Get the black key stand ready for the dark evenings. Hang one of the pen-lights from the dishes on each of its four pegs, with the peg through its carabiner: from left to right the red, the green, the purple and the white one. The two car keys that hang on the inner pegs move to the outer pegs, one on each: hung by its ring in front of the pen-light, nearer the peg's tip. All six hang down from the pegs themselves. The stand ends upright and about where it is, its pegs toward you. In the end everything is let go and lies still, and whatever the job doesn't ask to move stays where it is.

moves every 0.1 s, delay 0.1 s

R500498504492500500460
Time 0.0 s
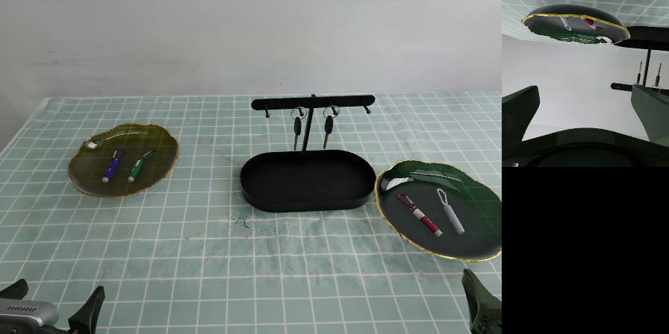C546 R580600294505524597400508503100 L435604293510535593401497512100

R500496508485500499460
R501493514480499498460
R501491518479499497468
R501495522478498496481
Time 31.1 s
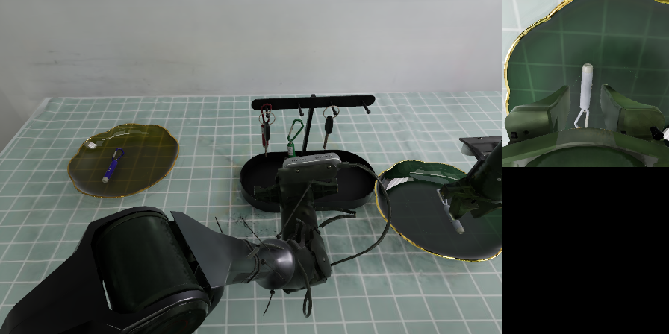C546 R598625334499600507400499496033 L519609357506506600401516505013

R501506496496502501500 L507488505501501496490
R500504497497502501500 L507487504501501496490
R500503497 L507487504501501497490
R499503497 L506487503501501497490
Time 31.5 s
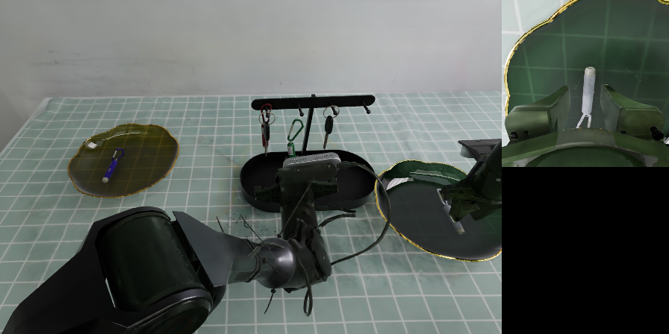C546 R598627334498600504400499496033 L519609357506506600401516505013

R499503497 L506487503500501497490
R499502497 L505489502500501497490
R499501498 L503491502
L500493501
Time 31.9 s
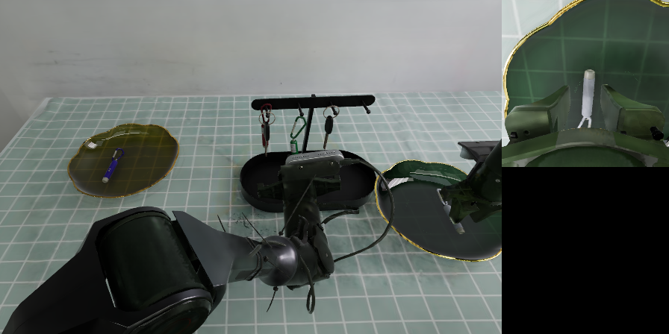C546 R598627333498600503400498497033 L521608358507506600402517506013

L500495501
L500497500
hold
hold
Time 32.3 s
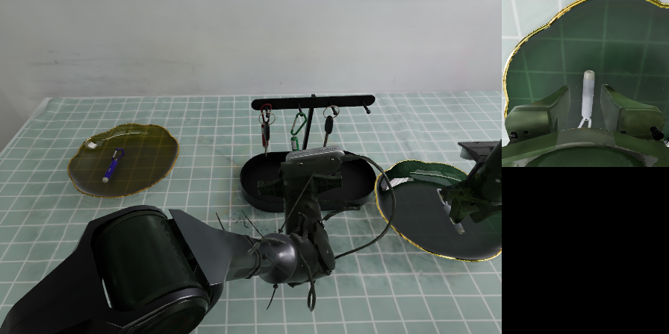C546 R598627333498600502400498498033 L521606358507505600402518506013

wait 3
R501507500 L501500503
R502513501 L502500505
R501516501 L502500507
R499516501501499499500 L501503508
R498516501 L501505507
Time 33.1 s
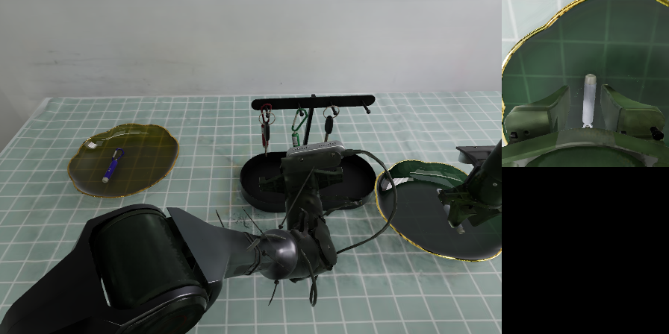C546 R598631333498600501400498498033 L522604360507505600402520506013

R498515501 L501508507
R498511501501499500467 L501509506
R498507501501499500467 L502509506
R497507499500498500482 L502509506
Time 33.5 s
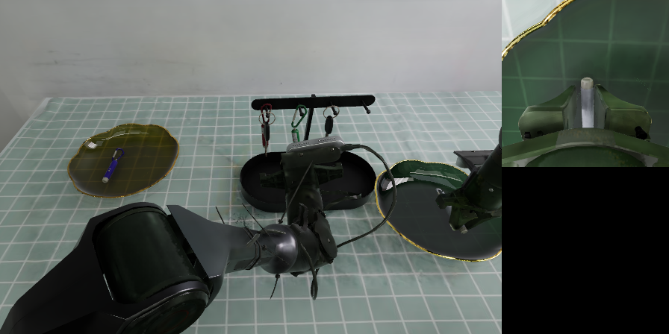C546 R599633334498600503400498498013 L522604362506505600402520505013

R497507498499499500488 L502508507
R496507498499499500488 L500508508
R496507499499499500488 L499509510
R497507498 L497508510
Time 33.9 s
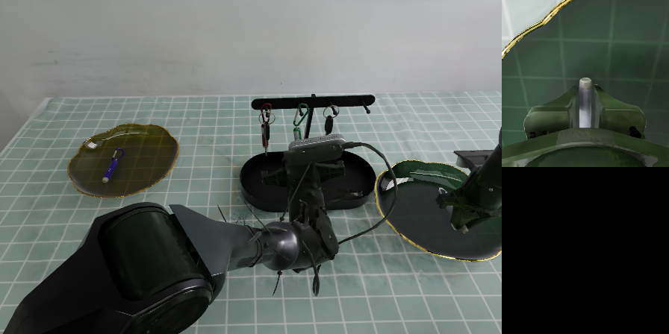C546 R599633334498600503400499498013 L523605363507505600402520506013

R498506498 L497509510
R498506498 L498510509
R498506499 L499509506
R498506499 L500508503
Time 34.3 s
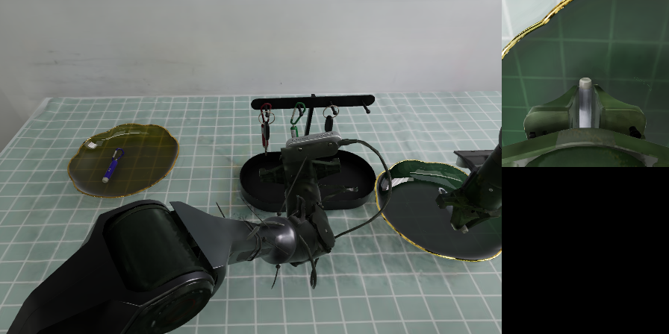C546 R599633334498600503400499498013 L522606366506506600402520505013

R498506498 L501507501
R498506498 L502506501
R498506498 L502506501
R498506498 L502506501
R498506499 L501505500
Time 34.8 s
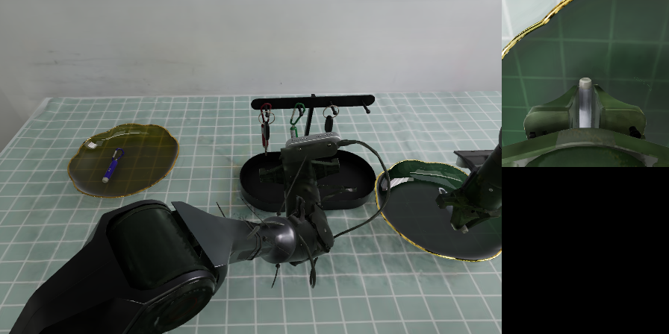C546 R599633334498600503400499498013 L522607366506506600402519505013

R498506499 L500503500
R498506498
R498506498
R498506499
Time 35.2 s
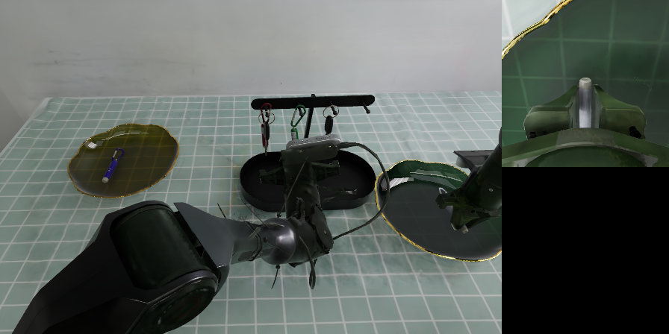C546 R599633334498600503400499498013 L522608366507506600402519506013

R498506499
R498506498
R498496499502499500490 L500500500501500500514
R498486499505499499490 L500500500501500500514
R496475500512501499490 L499500500500500500511
R493463502518503500490
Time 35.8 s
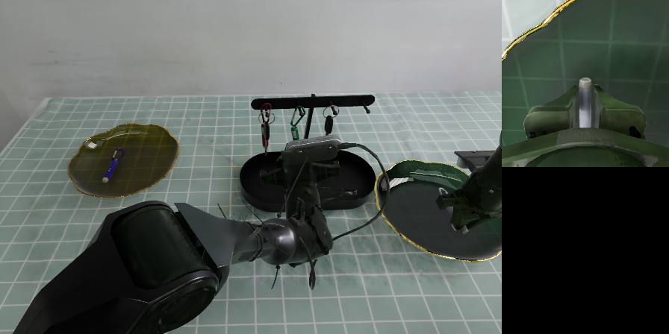C546 R598632332499600505400499498013 L522608366507505600402519506026

R490458509524504501490 L498500489499501502500
R486459512527504502490 L498500478497503504500
R482463513528503502490 L491499474492508506500
R479466513528503502490 L487495472489513506500
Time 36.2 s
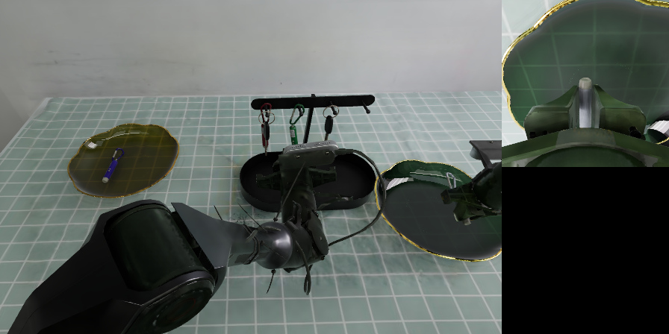C546 R595623333499596527400498502013 L520610363508509599401515507026

R477469514527503501490 L477495479485515505508
R476471515527502501490 L468497486483514504508
R482476513521502501490 L472499493486510503500
R483477513519502501490 L470500496487507502500
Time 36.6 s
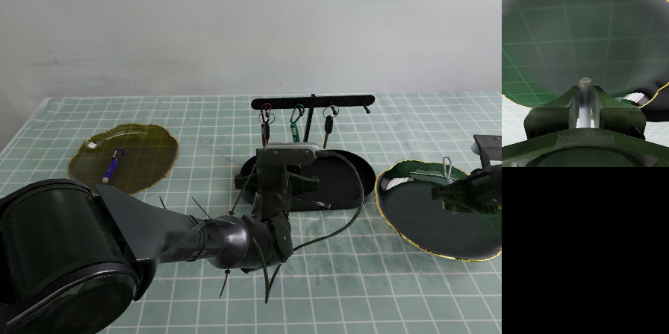C546 R587617337499585553400496505013 L510608357521527594402511519033

R482478512518501501490 L467501497486506501500
R479478513520501501490 L463502497485506501500
R485480511515501501490 L474501498489504500500
R484480511516501500490 L473501499490503500500
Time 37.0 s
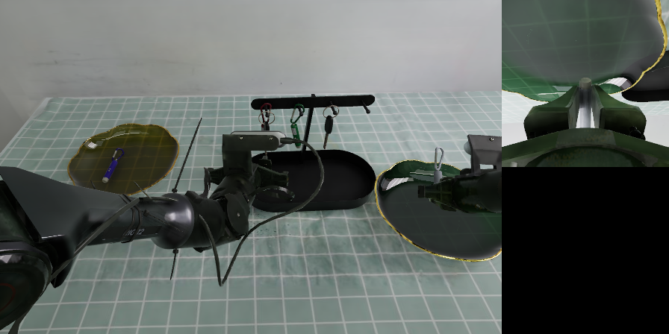C546 R582614339499577564400494505013 L500608357525539589403512522033

R481480512517501500490 L469501499489503500500
R477479513519502500490 L462502500487503500500
R483481512515502501490 L472501500490502500500
R482481513515502500490 L472502500490502501500
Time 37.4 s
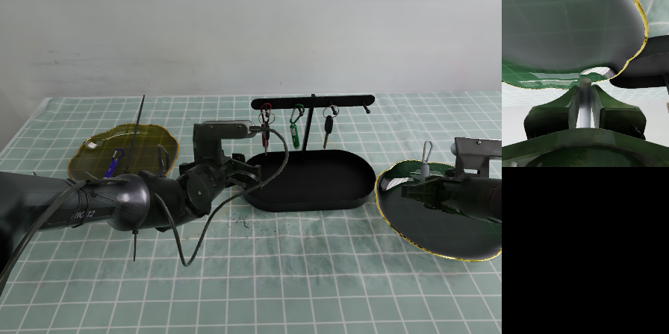C546 R574612342500566575400493505013 L487609359526550583403515521033

R478482514516502498490 L469502500490502501500
R473484515518502497490 L462502501488501501500
R482487511514502498490 L471501501491501501500
R483487512514503497490 L472500501491500501500
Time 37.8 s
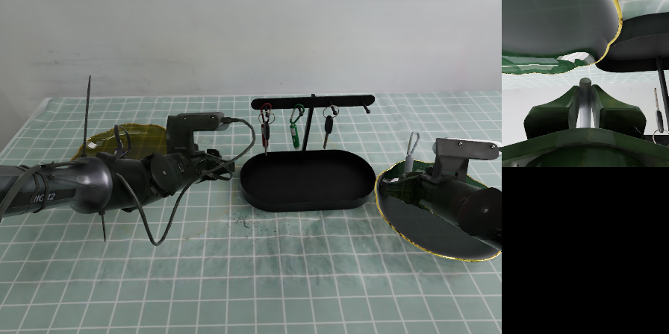C546 R567610345502554584400496505013 L475611360525560576403516519033

R480487514514504496490 L470498504491501501500
R475488516516505495490 L464497506489501502500
R482488513513504496490 L473496504492501501500
R484485516514505496490 L473498504492500501500
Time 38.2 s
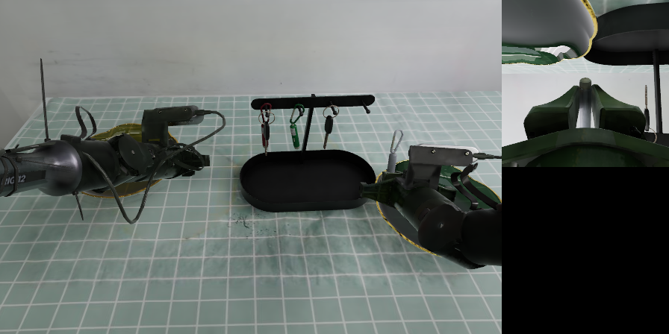C546 R560611348508544590400501509013 L464612362523568569403516517033

R483484518514506495490 L470500505490500502500
R480485520516507494490 L464501506488500503500
R485486515513505496490 L472503504491500502500
R489487515512506497490 L472506503490499502500
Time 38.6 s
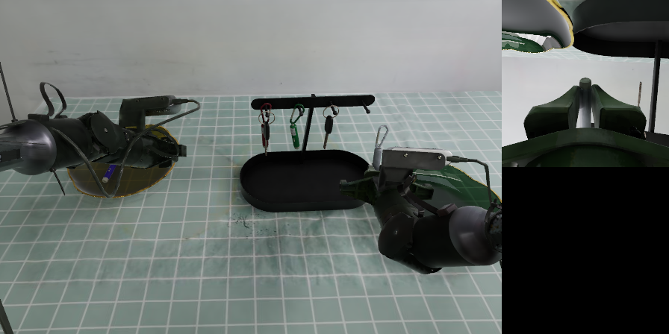C546 R555610353516532593401507515013 L453611365521575563402515514033

R491488517512507497490 L469508505488499502500
R491488520513509496490 L464508506486500503500
R493488515510506497490 L472506503489500503500
R496488512508504499490 L472508503489500503500
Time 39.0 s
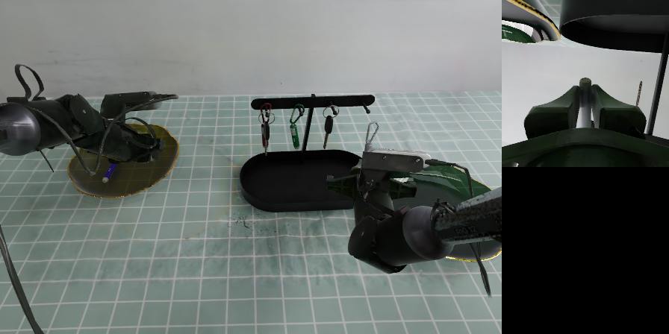C546 R553611358525522594403511523013 L442613367517582554401513511033

R498489511505502500490 L469509504487500503500
R498489512505502501490 L464511506485500504500
R499489510504502501490 L472508503488499503500
R501489511504501501490 L473510502488499504500
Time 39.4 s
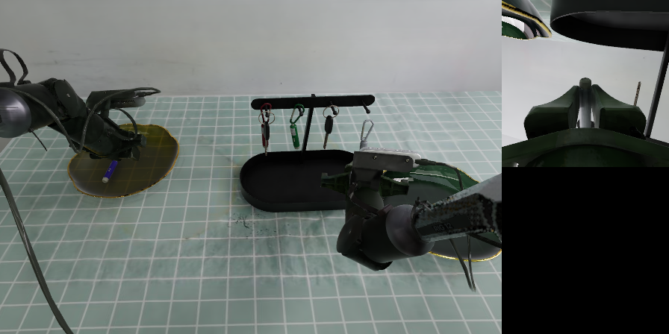C546 R552611360526520595404511524013 L431616370512589543401509509033

R502489511503501501490 L474512502487499504500
R502489512503501501490 L475512503487500504500
R500489511503500501490 L477511501488500503500
R499490509 L482511500490500503500
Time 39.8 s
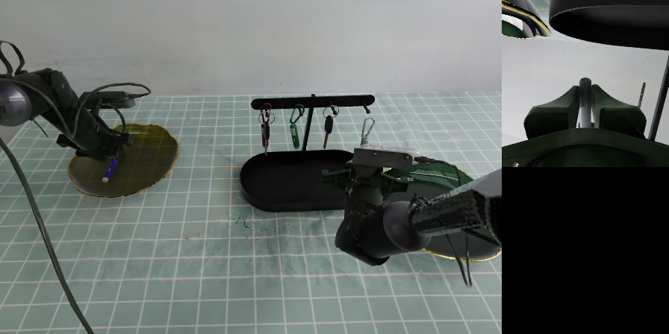C546 R554610362527519594404511526013 L423620372508594532400505508033

R498491507 L488511499491500502500
R497491506 L492511499492500502500
R497490506 L495510498493500501500
R498492505 L496508498494500501500
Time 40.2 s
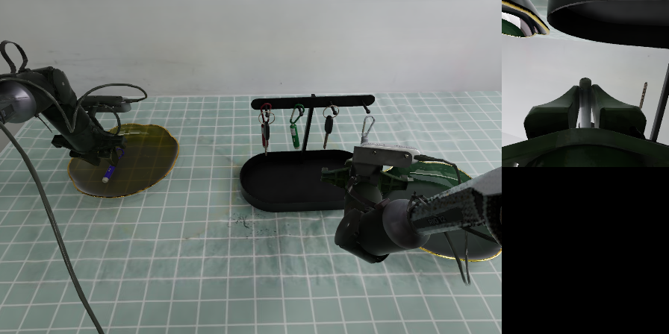C546 R553610363527518595404511526013 L419624373504597525400502508033

R499494503 L496507498494500501500
R499496501 L496506499494500501500
R499496501 L496506498494500501500
R499497500 L497504498495500500500
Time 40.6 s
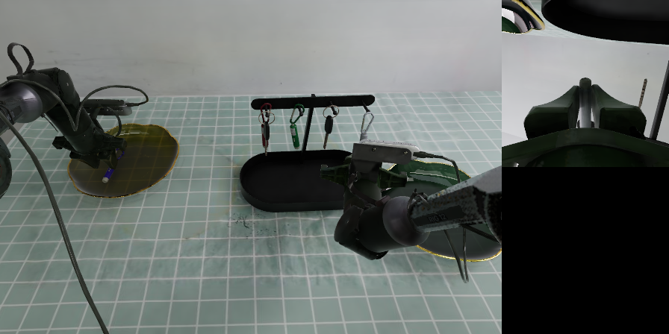C546 R553609363527518595404510525013 L417626373503598520400501508033

R500498500 L499502497497500500500
L501500497
L502500497
L502500497
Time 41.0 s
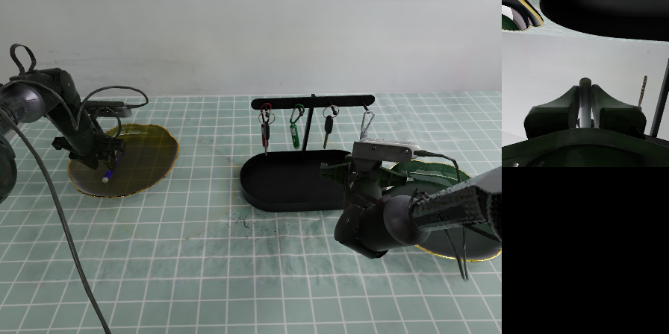C546 R553608363527517595404510525013 L417627373502598518400501508033

L502500497
L502500498
L502500498
L501499499
L501499499
hold
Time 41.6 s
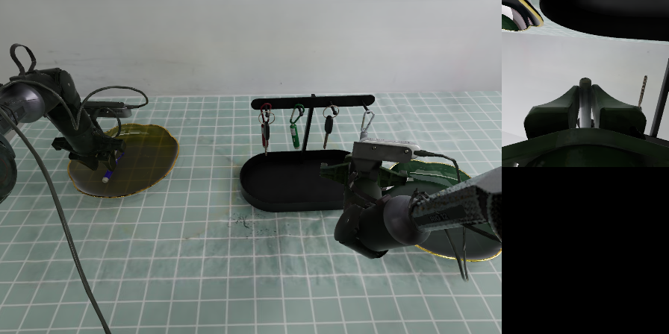C546 R553608363527517595404510525013 L417627373502598518400501508033

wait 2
R500498501
R501497503
R501498505
R501499506
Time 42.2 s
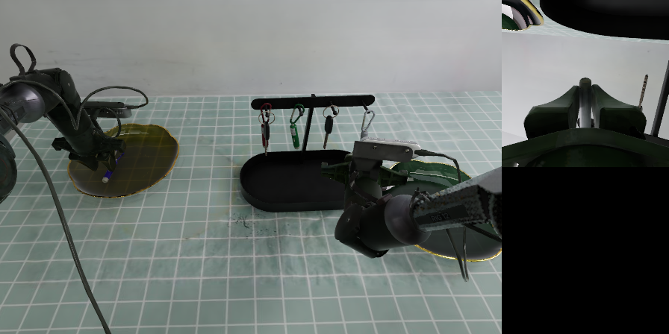C546 R553608364527517595404509525013 L417627373502598517400501508033

R500499505
R500500503
R499501502
R499501502
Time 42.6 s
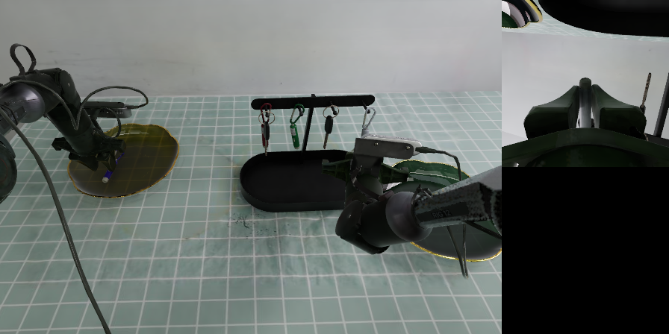C546 R554607365527517595404509525013 L417627373502598517400501508033

R499501501
R499501501
R499502501
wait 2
R500502500
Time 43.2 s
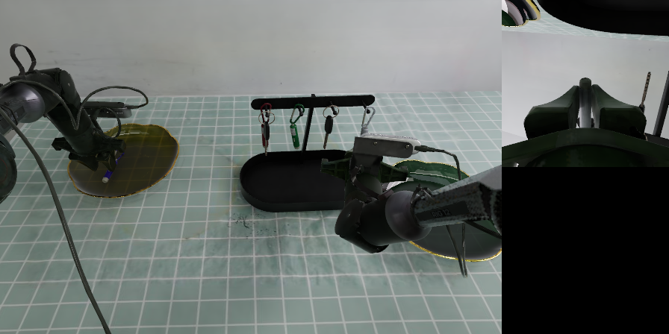C546 R553607365527517595404509525013 L417627373502598518400501508033

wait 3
R501500502
R501500504
R501500506
R501500507
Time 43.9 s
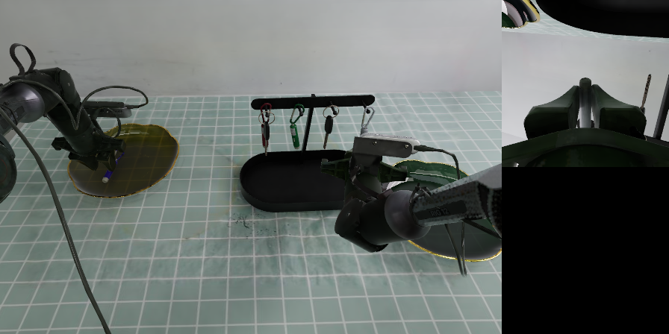C546 R554608366527517595404509525013 L417626373502598518400501508033

R501500507
R501500507
R500500509
R499500511
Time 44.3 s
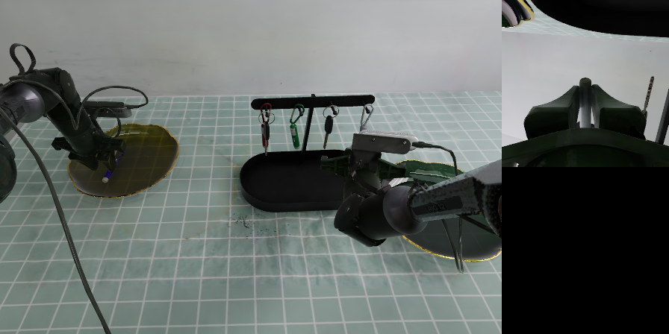C546 R554608369527517595404509525013 L417626373502598518400501508033

R499500508
R499500508
R500500508
R500500509
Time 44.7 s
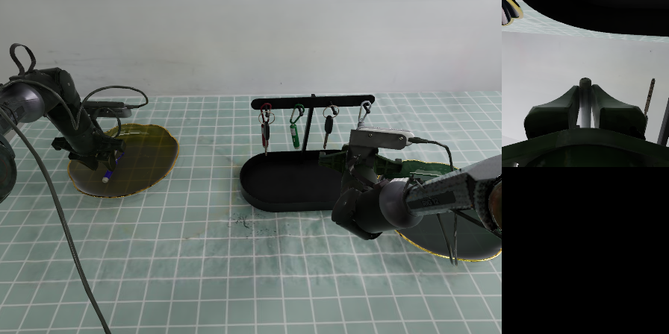C546 R553608371527517595404509525013 L417626373502598518400501508033

R500500508
R500502507
R501504506
R501503504
